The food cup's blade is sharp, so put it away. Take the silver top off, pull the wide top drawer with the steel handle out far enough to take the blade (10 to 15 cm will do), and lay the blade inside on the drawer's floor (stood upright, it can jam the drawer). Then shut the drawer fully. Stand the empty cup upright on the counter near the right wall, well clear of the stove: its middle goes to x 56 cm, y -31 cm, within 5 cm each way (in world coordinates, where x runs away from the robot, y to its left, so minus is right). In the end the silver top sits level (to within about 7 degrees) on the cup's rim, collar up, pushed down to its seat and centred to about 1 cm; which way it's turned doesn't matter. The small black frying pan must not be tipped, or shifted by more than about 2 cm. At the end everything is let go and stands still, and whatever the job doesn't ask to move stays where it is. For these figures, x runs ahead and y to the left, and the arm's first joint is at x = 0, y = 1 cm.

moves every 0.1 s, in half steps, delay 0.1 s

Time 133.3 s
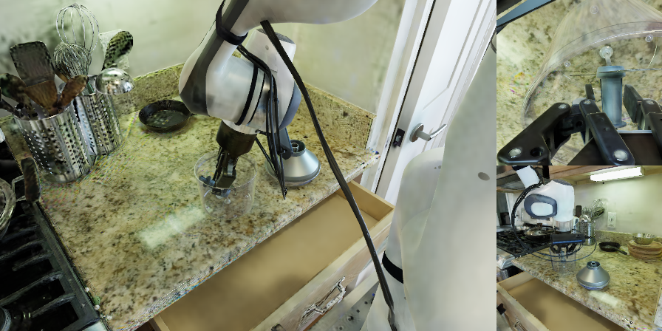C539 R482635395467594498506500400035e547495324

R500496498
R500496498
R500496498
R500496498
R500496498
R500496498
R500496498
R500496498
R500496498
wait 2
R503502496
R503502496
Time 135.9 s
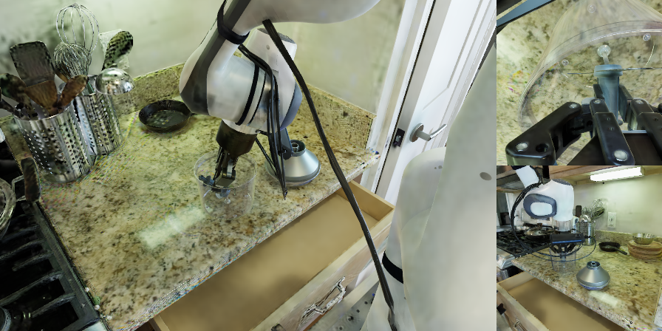C539 R482635395467595498507500400019e549495323

R513446498499502494481
R511428496497506493490
R508406491496512489490
R506392489494516485490
R504380490495518481490
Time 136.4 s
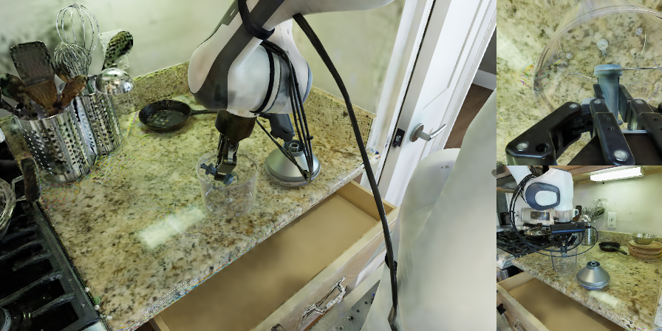C539 R484623395474597500505501400019e558494319

R503376494496520477490
R506382487499524471490
R508392477501528468490
R505432434512540466490
R504468397521550463490
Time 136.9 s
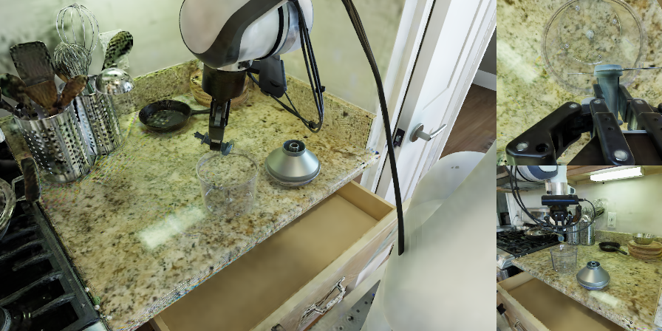C539 R483602392488599504492503400019e567494307

R505498365527556462490
R510514349531558461490
R516518349533560461490
R519514355535560463490
R530528373536558466490
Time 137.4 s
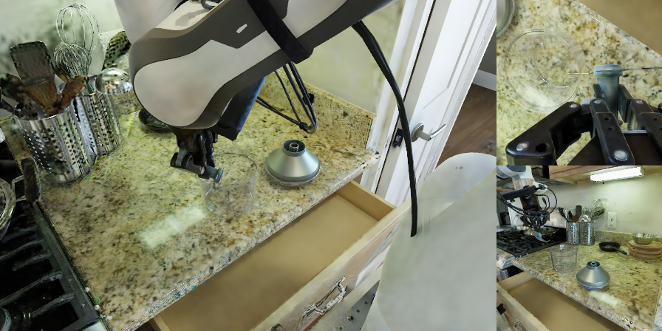C539 R482603364516596521463526411019e569495296

R538540387538556468490
R559572417537548474490
R571596441534540479490
R582616461529534483490
R584626470529530485490
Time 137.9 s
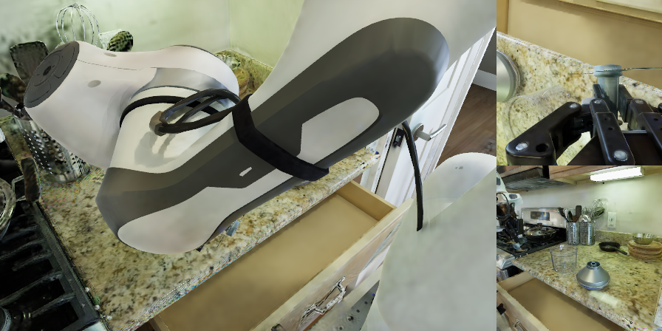C539 R493615347538586535446551433019e564496291

R566626481524524490490
R551622488519520493490
R531616495513516498490
R518614499508514499490
R508614503506514501490
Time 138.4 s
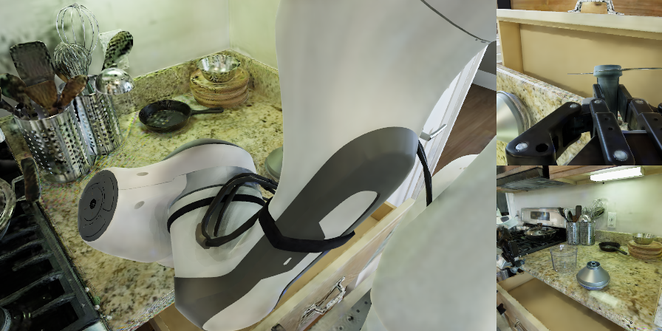C539 R505635347545579543441562448019e551495297

R504618503504514501490
R500614502500510500490
R496608499496508499490
R490600500492502499490
R487592504488496498490
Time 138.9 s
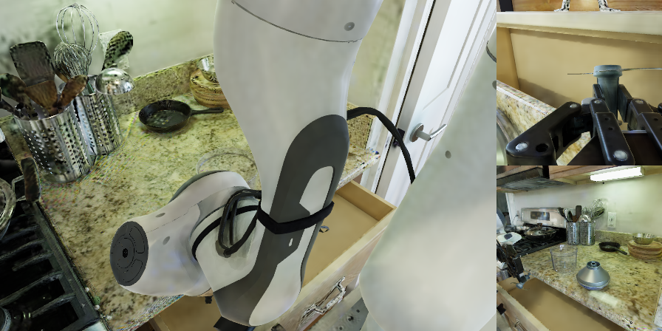C539 R508652350545577545440564452019e534496314

R488586508486494498490
R492584513486492498490
R493582515486492498490
R493582517486490498490
R493582517486490498490
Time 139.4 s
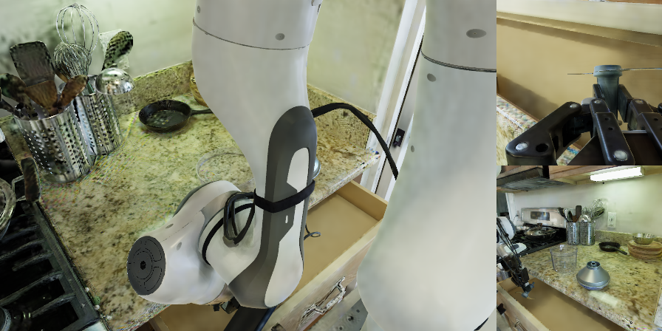C539 R508663353543579544446561443019e524502329

R495584517488490498490
R494566509490494498490
R495550503494500499490
R492534499
R492522499
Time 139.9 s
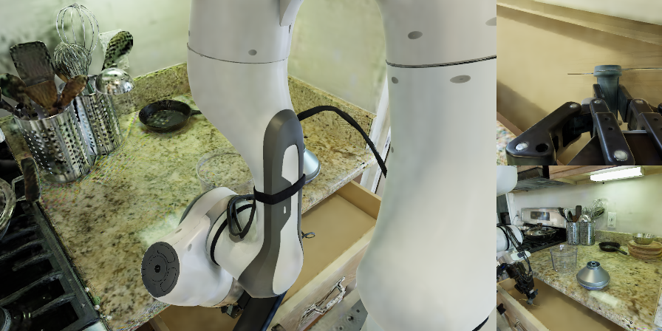C539 R508672355542580542450559437019e519508339

R492516499
R494514499
R496514499
R498512500
R498508498
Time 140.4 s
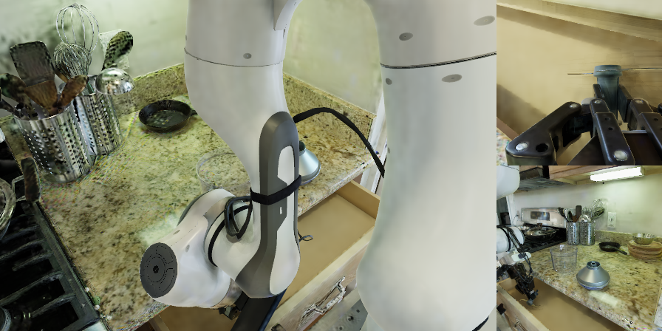C539 R507673356542581542449559437019e517509340

R498504498
hold
hold
R500496502
R500496502
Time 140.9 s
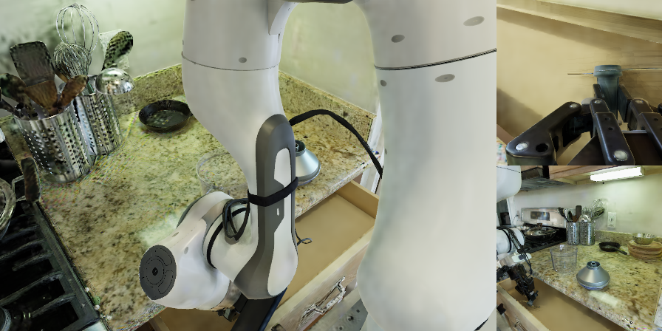C539 R507674355542581541449559437019e516510341

R502496502
R502496502
R502496502
R502496502
R500496502
R500496502
R500496502
R500496502
R500496502
R500496502
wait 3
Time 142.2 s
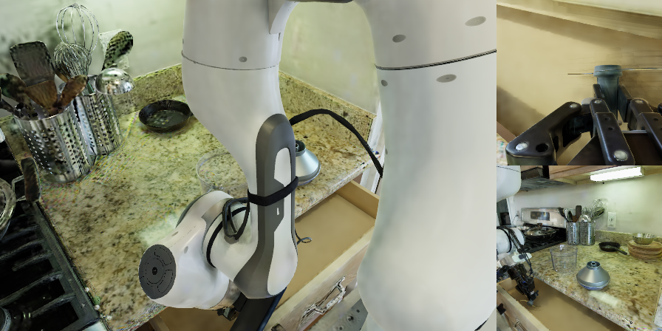C539 R507674356542581542449559438019e516510341

R504498499
R505500497
R502500498498500498540
R502500498498500500540
R500500498498500500540
R500500498498500500539
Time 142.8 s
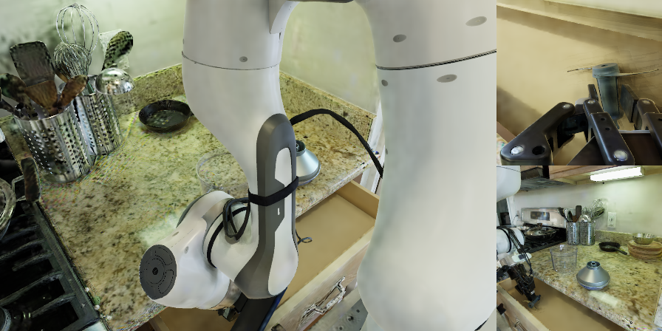C539 R507674356542581542449559437038e517510341

R500500498498500500530
R500500498498500500521
R500500498500500500512
hold
hold
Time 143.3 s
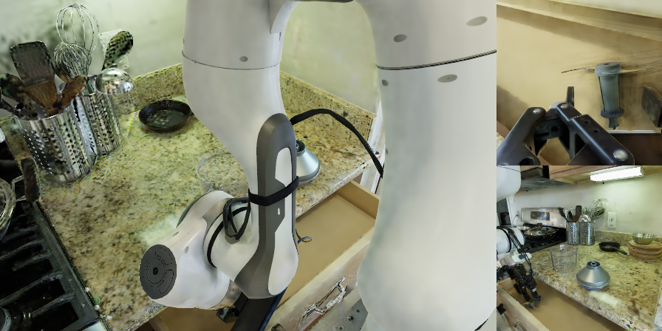C539 R507674356542581542449559437069e517509340

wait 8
R492480490500504500500
R483458483502508502500
R476440476502508502500
R472426473504508503500
R472412463504506503500
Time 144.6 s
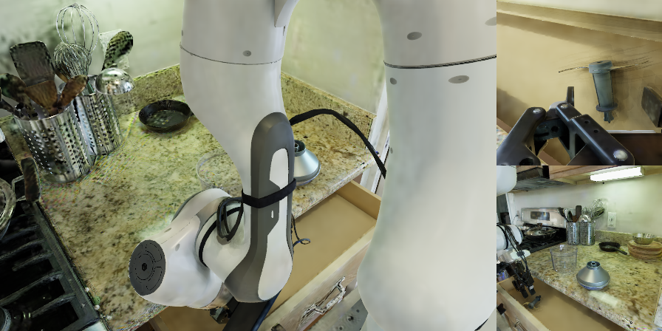C539 R504669352543582539445558440069e520506334

R469400454502506502500
R470390440502506502500
R469384430504506503500
R486404418500504500500
R501426409494502497500
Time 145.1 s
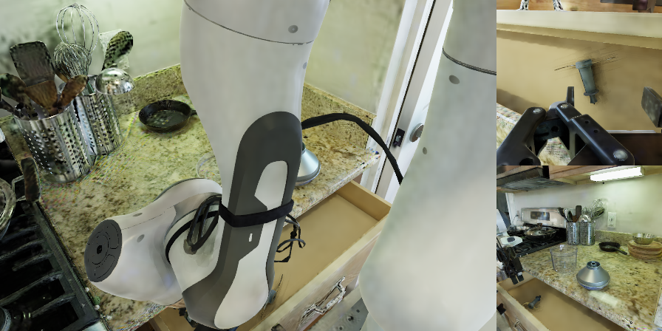C539 R496652338542584533438554443069e531497316

R517452399489500492500
R526472395485500491500
R527484389484502489500
R528488385482502489500
R520490418488500490500
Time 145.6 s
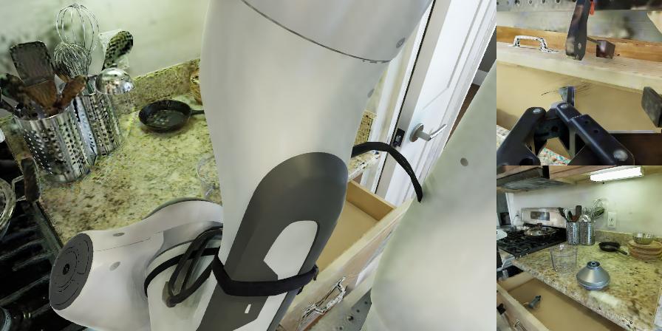C539 R498647317544586525438549439069e540495302

R514490454493498491500
R511490482497498491500
R510492492497500491500
R509492493497500493500
R509492493497500493500
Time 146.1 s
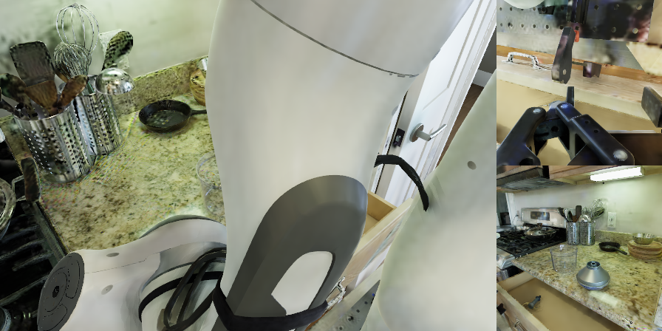C539 R499647312545586523438549438069e542494300

R505494495497500493500
R501494496
R496496497
R494498497
R496500497
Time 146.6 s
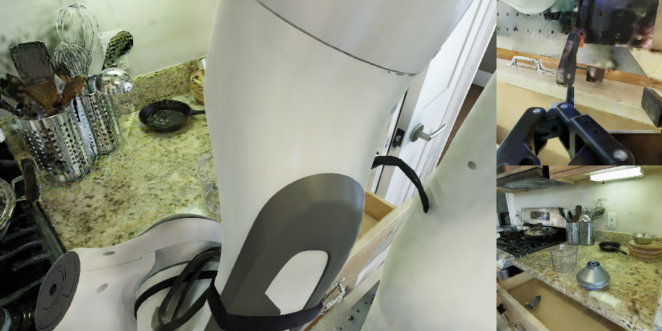C539 R500646312547585523440550438069e542494300

hold
hold
hold
hold
hold
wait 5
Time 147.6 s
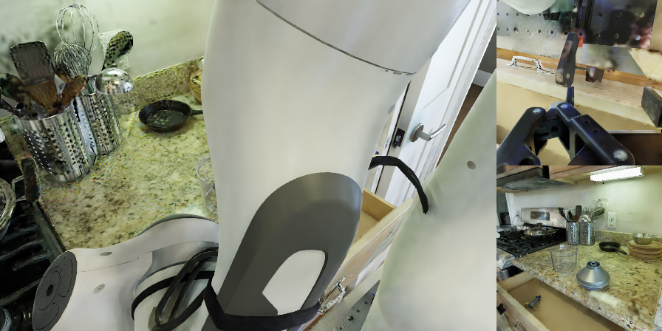C539 R500646312547585522440550437069e541495301

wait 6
R500514500
R500528500
R500542500
R498552500
R496558497
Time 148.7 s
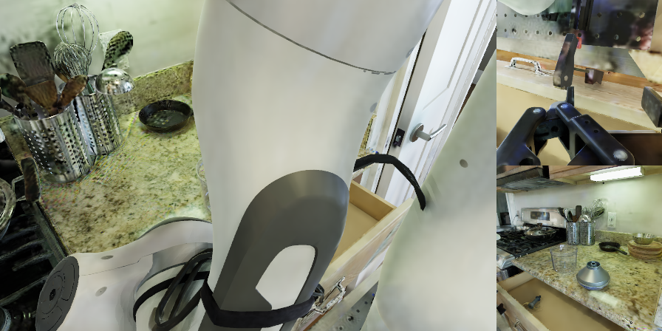C539 R501649312548585522440550438069e537495304

R497560495
R487548506
R477538516
R461530538502500511500
R448524554507500519500
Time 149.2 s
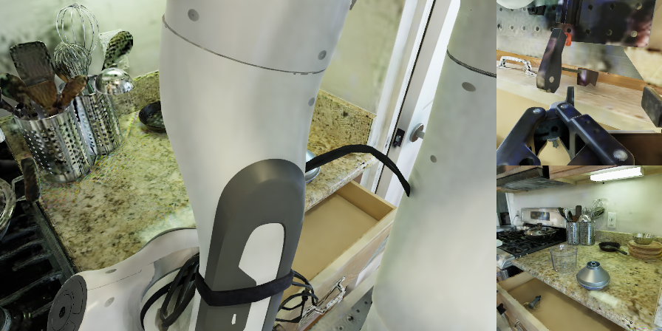C539 R499656314548585523440550438069e528498312

R442522567510500524500
R431520581513500531500
R424518590515502533500
R421520592515502533500
R433522580520502538500
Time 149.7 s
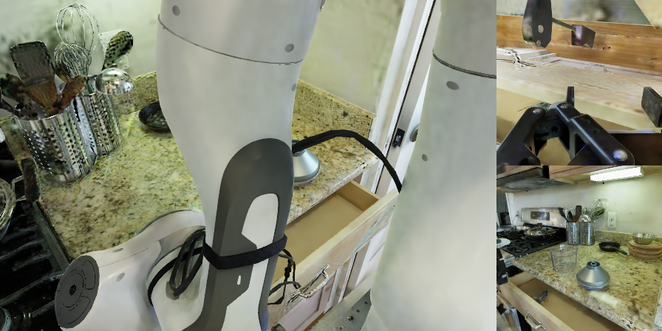C539 R489659326535589529434546441069e525499318

R444526565525500543500
R455530549528500548500
R463530536528500548500
R467532527528498549500
R470532521528498549500
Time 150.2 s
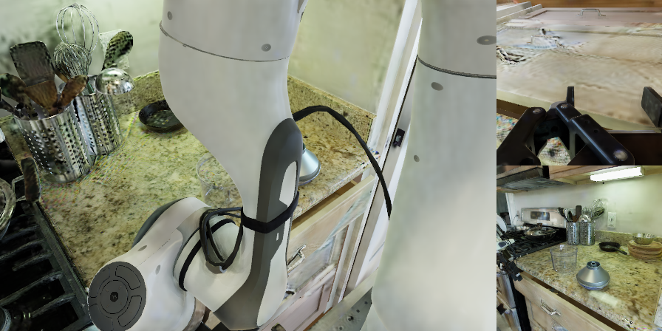C539 R480663338511588547423537449069e521501322

R468528523523498541500
R466522531521498534500
R461518538518498527500
R456514545516498525500
R453514551516498523500
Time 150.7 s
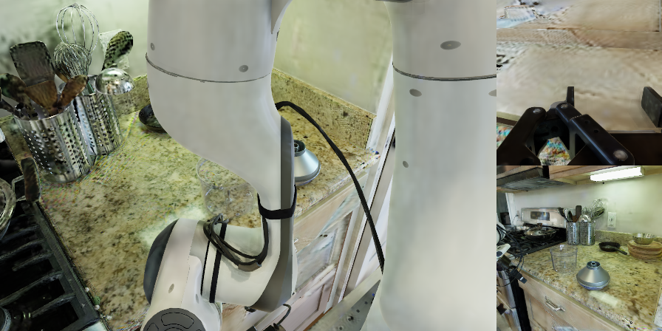C539 R476667343493581558416526452069e515505325

R453514551515498521500
R465514537511498516500
R466506533510498512500
R466500533508498510500
R466494533509498508500
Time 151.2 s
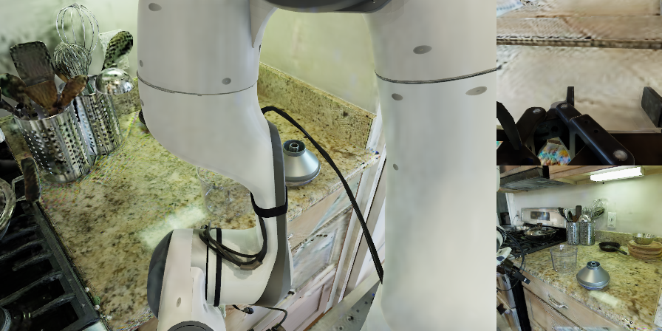C539 R474670345488579561415523453069e512508327

R466492533507498507500
R466492533507498507500
R466492533507498507500
R466492533507498507500
R487488506502496500464
R508482479495496495464
R528468456487496483467
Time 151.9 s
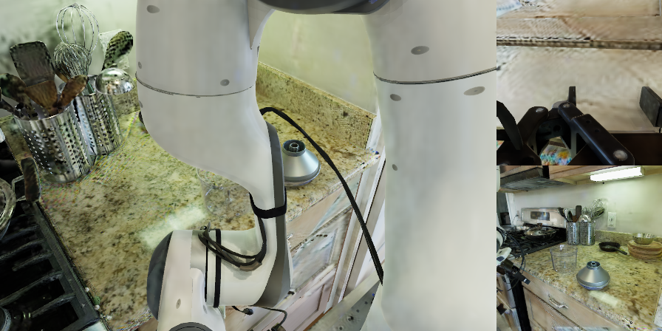C539 R473670345488579560415523453056e513507326

R548454435478496474477
R549432429475496469487
R545416439477496468500
R534402453479494470500
R528396466478492474500
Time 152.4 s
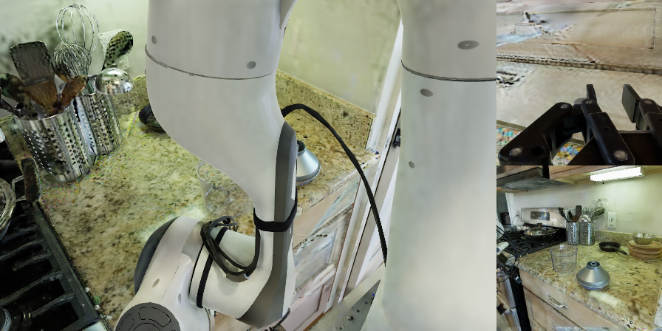C539 R479662334508587549419534452032e522501319

R518392479479488478500
R512388490479486482500
R504374503478482484500
R500362514479480482500
R503358541475478490500
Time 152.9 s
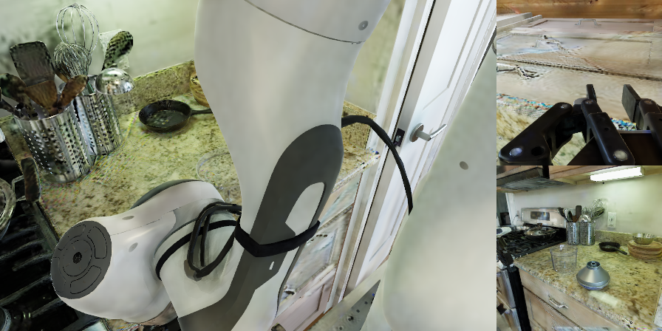C539 R479644332521591535427539443032e542495306

R504360562472476499500
R513376588468478509500
R523392603465480514500
R526410610464480518500
R525424616464482518500
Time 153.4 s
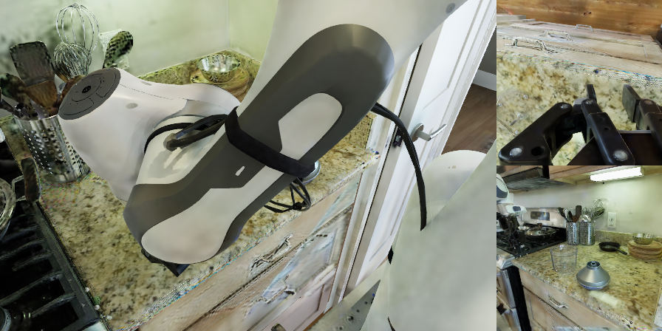C539 R480622349515597518434524429032e561494301

R513442622473484514500
R502456628484486509500
R489478632493486505500
R479494636498488502500
R477508598498490498500
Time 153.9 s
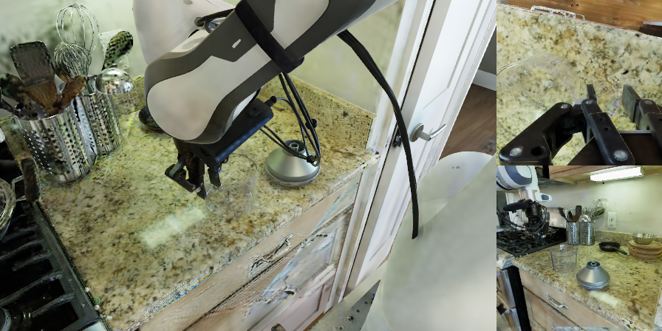C539 R482612373507599509438511422032e564494304

R479514563500492498500
R482514531502494498500
R487510516
R492504511
R492502509
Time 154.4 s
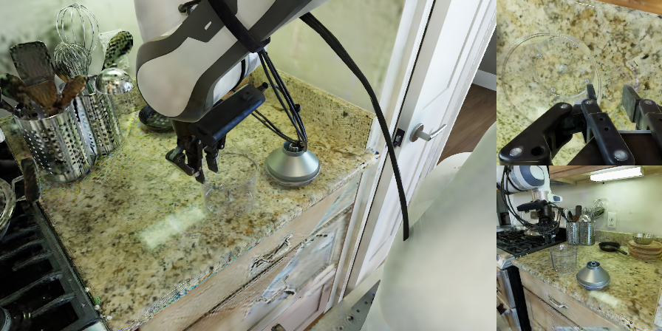C539 R480614380508599508439511421032e557493309

R495502507
R497502506
hold
hold
hold
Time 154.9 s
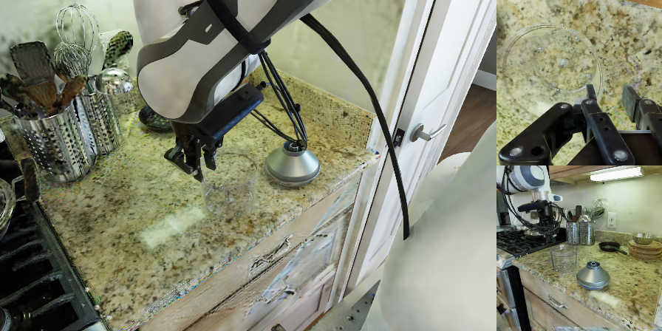C539 R479614382508599510441512421032e557493310

hold
hold
hold
R506528503
R509554506
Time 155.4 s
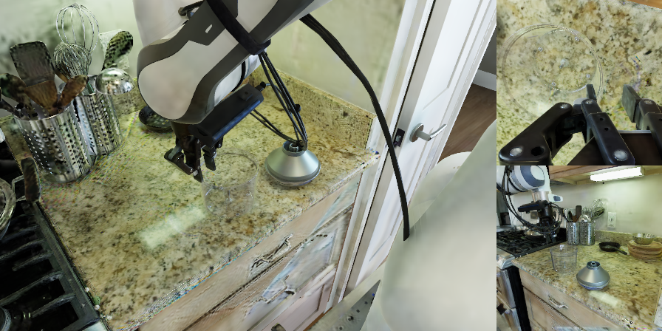C539 R479614382507599510441512420032e556493311

R511572506
R510580504
R506556503
R503532505
R503510505
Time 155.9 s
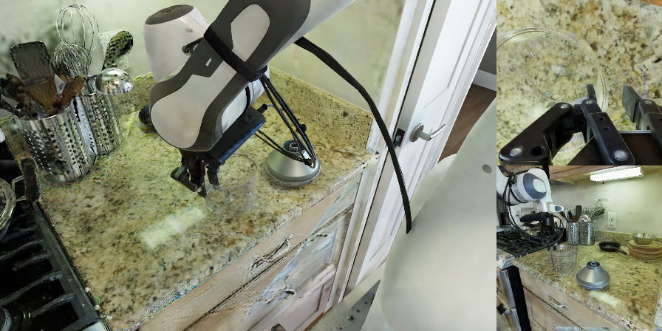C539 R480626382507599509442512420032e552493314

R503500507
R503496507
R503496505
R503496505
R504496503
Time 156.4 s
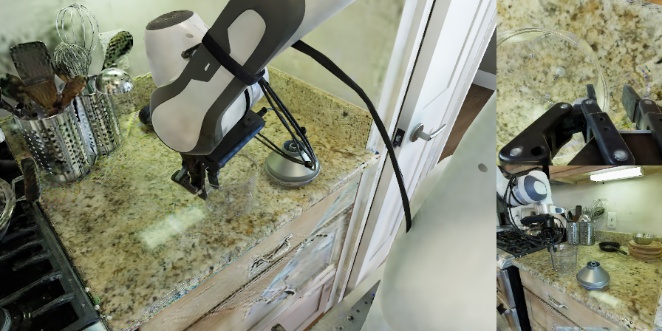C539 R480626382507599509441512420032e550493315

R502496500
R500496500
R498496498
R498496498
R498496498
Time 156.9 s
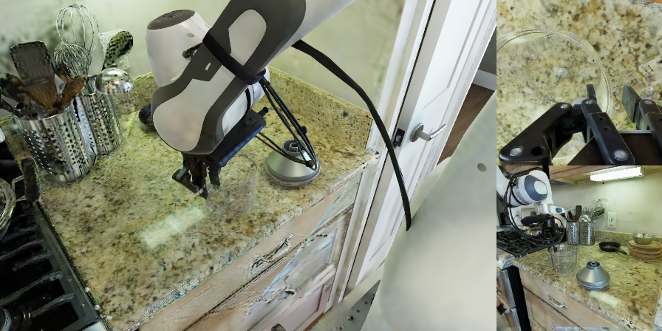C539 R480626383508599510440512421032e550493315

hold
hold
hold
hold
R502500498498500500468
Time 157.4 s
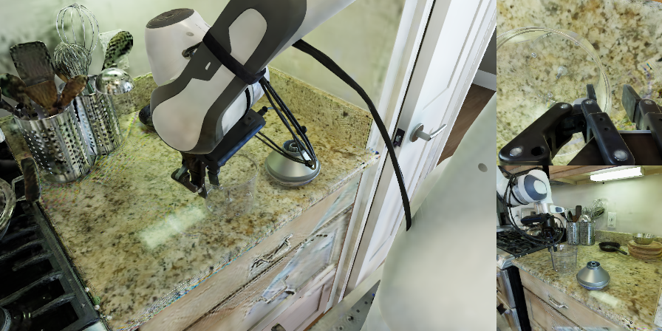C539 R480626383507599510440512421032e551493315

R502500498498500500468
R502500498498500500472
R502500498498500500481
R502500498498500500491
hold
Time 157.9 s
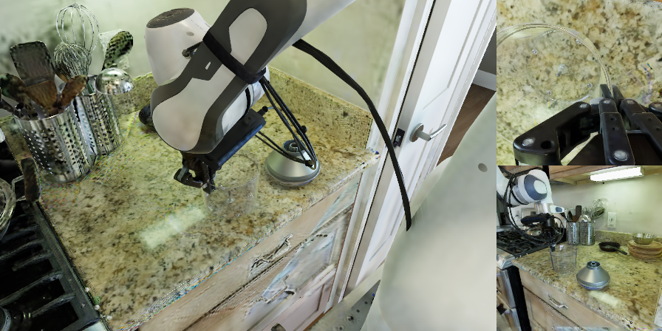C539 R480626383507599510440512421005e551493315

hold
hold
hold
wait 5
R499464506
R499424516
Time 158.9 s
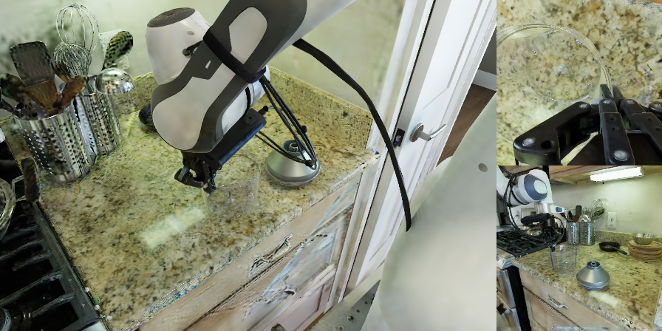C539 R481625382508599509440512421005e552493314

R500398549
R501386577
R509404611
R515430635
R519452649
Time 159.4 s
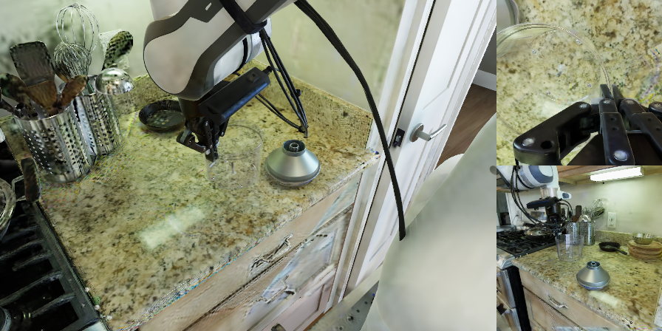C539 R483608395507599509440511421005e555493313

R518468657
R523484660
R529494661
R548508654
R564518649
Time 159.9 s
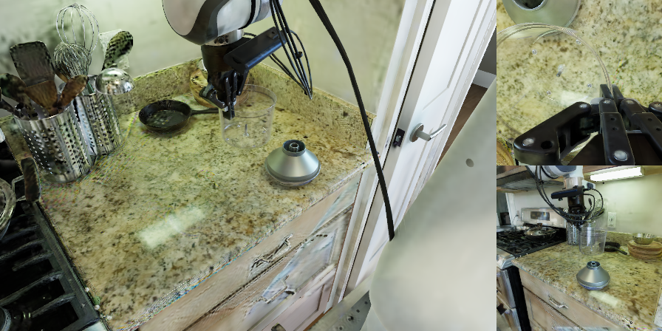C539 R492602421505599509440510421005e550494321

R582528636
R592536627
R597542620
R599546621505498497496
R585568608507498497496
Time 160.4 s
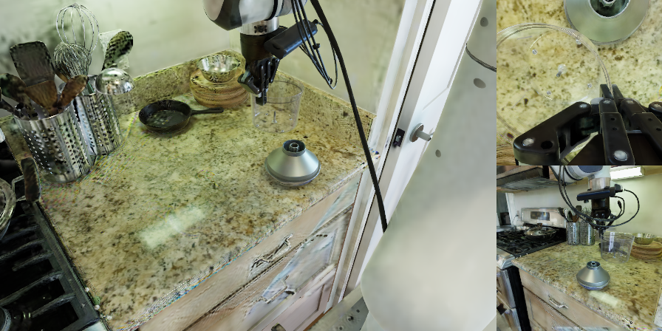C539 R512607440507600506440509421005e544497331

R572588598509498497496
R542600574509500497496
R517600554507500497496
R499580540507498497496
R490560533506498499496
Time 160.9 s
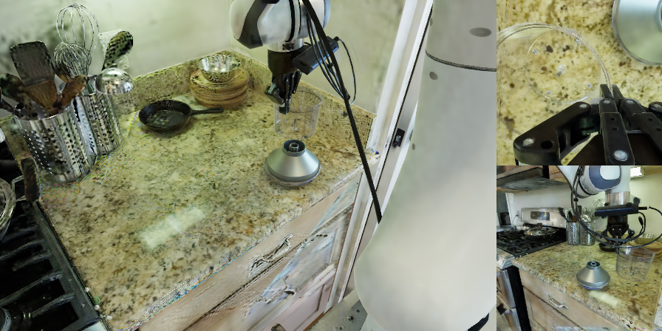C539 R523621449507600506440509421005e540501340

R487534528508498499496
R487518526508498499496
R487508526508498499496
R490506525508498499496
R490506525508498499496
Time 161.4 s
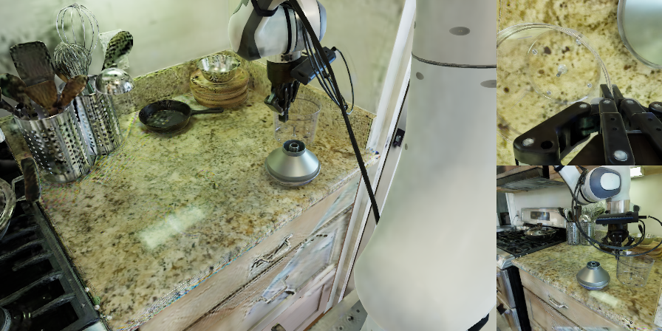C539 R523625449508600506440509420005e538503343

R490508525508500499496
R493508519
R496508513
R498506510
R501502506
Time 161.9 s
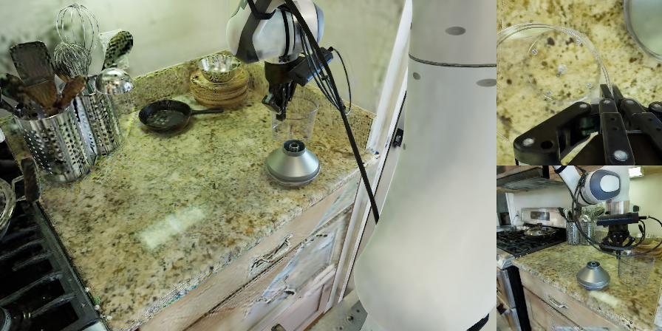C539 R521626452507599509441512420005e537503344

hold
hold
hold
hold
hold
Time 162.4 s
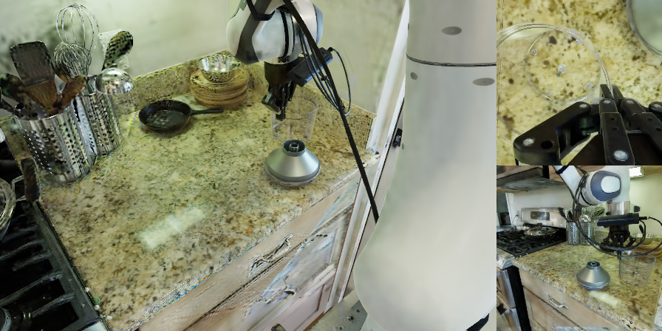C539 R521626453507599509440512421005e537503345

hold
hold
hold
hold
hold
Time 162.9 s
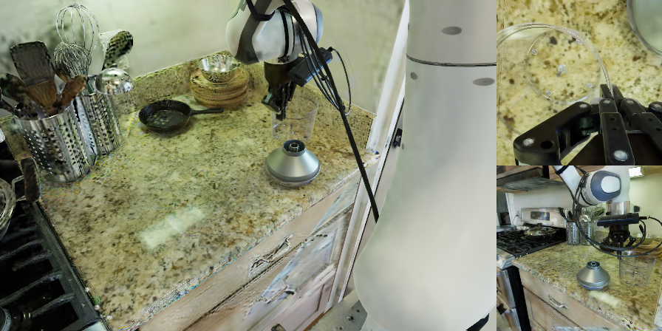C539 R522626453508599510440512421005e537503345

hold
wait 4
R501500496500500502540
R501500496500500502540
R501500496500500502540
R501500496500498502540
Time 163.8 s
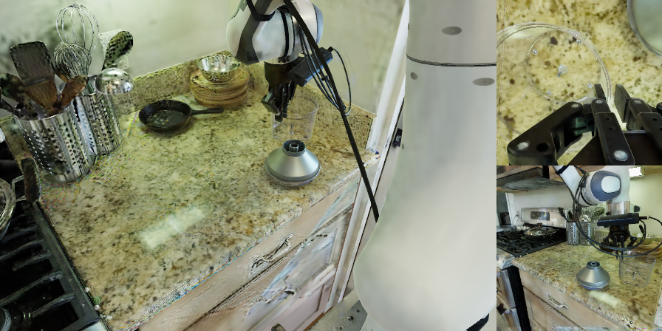C539 R522626453508599510440512421026e537503345

R499500496500498502540
R499500496500498502539
R499500496500498502530
R499500496498498500521
R499500496498498500512
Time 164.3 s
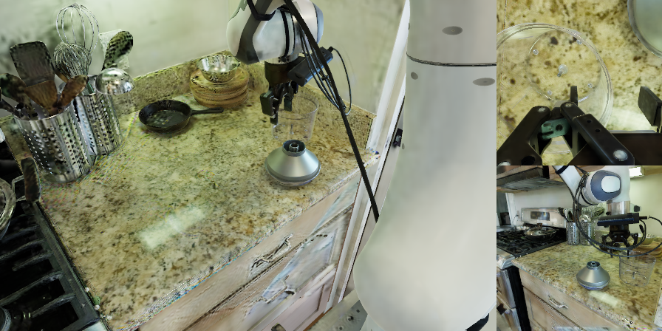C539 R522626453508599510440512421072e537503344

R499502496
hold
hold
hold
hold
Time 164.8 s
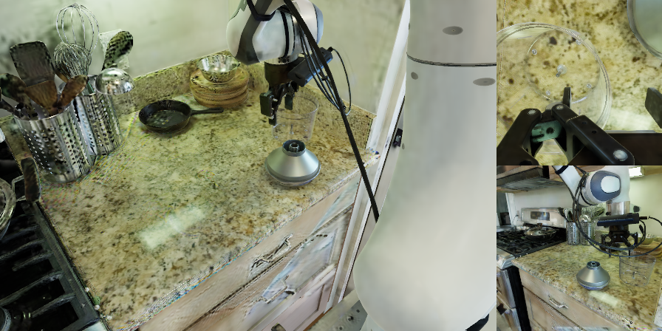C539 R522626452508599509441512420075e538503343

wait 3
R496464497
R495432495
R498410477500504502500
R501404462500508502500
R515438425497518504500
R524478395495524503500
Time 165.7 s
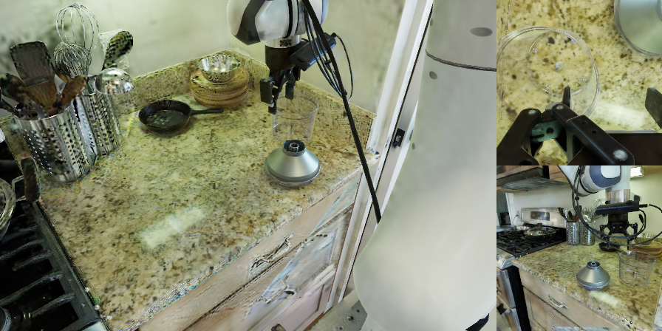C539 R521613448505600507439509422075e543499337

R534510372493530505500
R538526362493532505500
R538528362493532507500
R540524365495532507500
R530514408501524506500
